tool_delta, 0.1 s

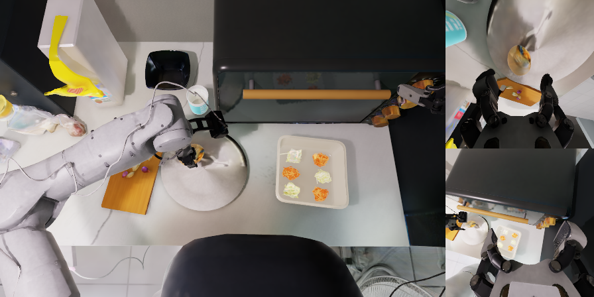R 370 457 268, -21 59 78, 97 0 26, 120. L -99 787 234, 6 100 7, 33 5 -94, 86. Camera 877, 0 96 29, 100 0 0

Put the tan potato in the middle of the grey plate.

L499500512501500500499
